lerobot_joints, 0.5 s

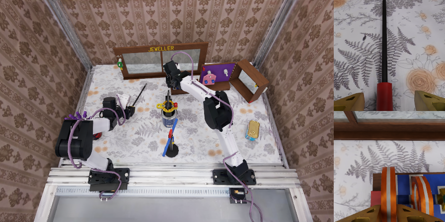R joints 32 133 116 -36 18 22, 523 -21 107, 64 6 -77, 9 -100 0, 12. L joints -6 89 30 21 15 12, 377 242 61, 75 -30 -59, -37 -93 1, 42. Camera -172 -22 947, 50 4 -86, 2 -100 -4
{"right_j1.pos": 32.2, "right_j2.pos": 133.5, "right_j3.pos": 116.3, "right_j4.pos": -35.9, "right_j5.pos": 18.0, "right_j6.pos": 22.2, "right_grip.pos": 13, "left_j1.pos": -5.9, "left_j2.pos": 88.8, "left_j3.pos": 30.4, "left_j4.pos": 21.0, "left_j5.pos": 15.0, "left_j6.pos": 11.5, "left_grip.pos": 46}

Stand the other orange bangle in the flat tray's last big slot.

{"right_j1.pos": 32.2, "right_j2.pos": 133.2, "right_j3.pos": 116.9, "right_j4.pos": -38.6, "right_j5.pos": 17.4, "right_j6.pos": 22.7, "right_grip.pos": 0, "left_j1.pos": -5.9, "left_j2.pos": 88.8, "left_j3.pos": 30.4, "left_j4.pos": 21.0, "left_j5.pos": 15.0, "left_j6.pos": 11.5, "left_grip.pos": 46}
